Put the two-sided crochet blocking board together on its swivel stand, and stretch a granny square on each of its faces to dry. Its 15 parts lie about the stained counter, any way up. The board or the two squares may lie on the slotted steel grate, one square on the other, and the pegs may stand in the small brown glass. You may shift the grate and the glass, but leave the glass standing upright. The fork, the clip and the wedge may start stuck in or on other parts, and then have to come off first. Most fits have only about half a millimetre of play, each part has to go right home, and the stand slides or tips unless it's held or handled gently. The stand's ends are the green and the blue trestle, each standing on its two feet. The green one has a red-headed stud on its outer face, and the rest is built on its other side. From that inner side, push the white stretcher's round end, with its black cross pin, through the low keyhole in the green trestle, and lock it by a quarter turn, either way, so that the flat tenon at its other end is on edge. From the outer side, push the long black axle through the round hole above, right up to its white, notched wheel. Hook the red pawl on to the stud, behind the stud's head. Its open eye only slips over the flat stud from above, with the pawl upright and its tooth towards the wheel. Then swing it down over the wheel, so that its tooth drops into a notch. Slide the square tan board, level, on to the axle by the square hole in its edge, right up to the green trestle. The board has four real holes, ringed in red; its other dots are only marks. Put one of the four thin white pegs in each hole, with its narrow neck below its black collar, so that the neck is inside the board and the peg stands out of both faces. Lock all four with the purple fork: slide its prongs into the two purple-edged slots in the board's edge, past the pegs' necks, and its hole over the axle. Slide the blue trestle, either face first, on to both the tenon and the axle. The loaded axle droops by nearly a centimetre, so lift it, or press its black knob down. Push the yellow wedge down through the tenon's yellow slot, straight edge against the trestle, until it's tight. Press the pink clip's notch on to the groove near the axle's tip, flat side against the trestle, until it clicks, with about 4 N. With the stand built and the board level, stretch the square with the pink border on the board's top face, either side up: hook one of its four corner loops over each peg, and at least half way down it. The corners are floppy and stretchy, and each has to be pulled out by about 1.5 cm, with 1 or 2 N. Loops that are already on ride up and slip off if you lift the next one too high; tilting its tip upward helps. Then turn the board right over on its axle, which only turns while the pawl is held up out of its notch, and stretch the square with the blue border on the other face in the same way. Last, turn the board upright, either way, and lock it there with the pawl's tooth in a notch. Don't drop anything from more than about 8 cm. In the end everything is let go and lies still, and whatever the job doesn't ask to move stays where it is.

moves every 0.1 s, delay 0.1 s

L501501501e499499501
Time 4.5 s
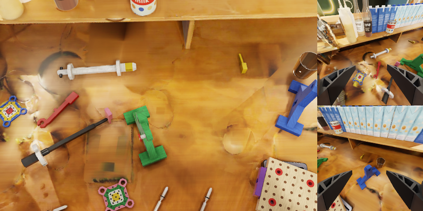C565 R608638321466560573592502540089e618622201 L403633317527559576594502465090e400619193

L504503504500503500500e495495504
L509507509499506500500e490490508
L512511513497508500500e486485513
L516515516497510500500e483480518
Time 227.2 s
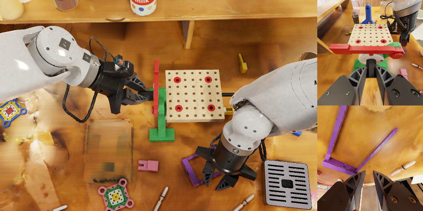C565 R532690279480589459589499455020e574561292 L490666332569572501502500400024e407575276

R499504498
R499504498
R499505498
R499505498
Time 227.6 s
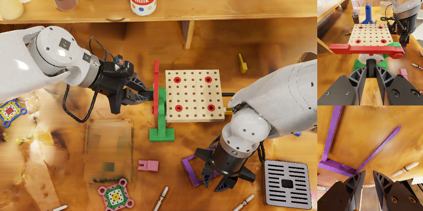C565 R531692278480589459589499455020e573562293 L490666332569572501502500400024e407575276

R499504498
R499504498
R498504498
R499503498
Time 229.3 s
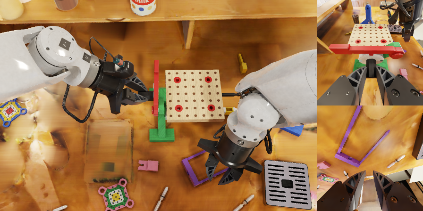C565 R532681281481589459590499456020e577553287 L490666332569572501502500400024e407575276

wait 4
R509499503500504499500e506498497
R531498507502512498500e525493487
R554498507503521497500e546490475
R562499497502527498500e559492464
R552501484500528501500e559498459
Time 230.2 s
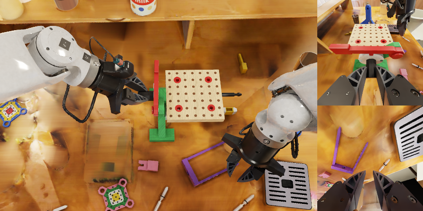C565 R547680282476591466578498438020e587551281 L490666332569572501502500400024e407575276

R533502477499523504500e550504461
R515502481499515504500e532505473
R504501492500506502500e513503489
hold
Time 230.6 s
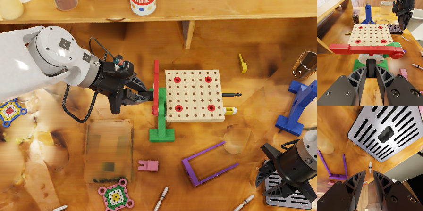C565 R559680275464590474559500419020e604551268 L490666332569572501502500400024e407575276

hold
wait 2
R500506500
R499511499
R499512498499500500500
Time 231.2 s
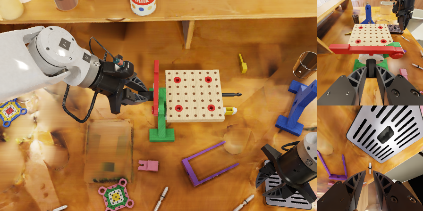C565 R559682275464590474559500419020e605552268 L490666332569572501502500400024e407575276

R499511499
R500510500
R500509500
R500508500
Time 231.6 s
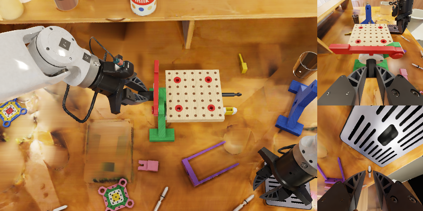C565 R559686275464590474559500419020e605556271 L490666332569572501502500400024e407575276

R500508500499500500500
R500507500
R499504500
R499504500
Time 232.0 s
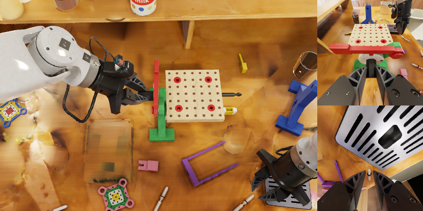C565 R559689274464589473559499419020e606558273 L490666332569572501502500400024e407575276

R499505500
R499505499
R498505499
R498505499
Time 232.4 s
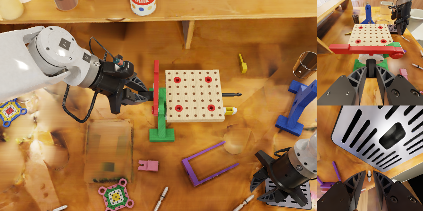C565 R558690274464589473559499419020e606560274 L490666332569572501502500400024e407575276

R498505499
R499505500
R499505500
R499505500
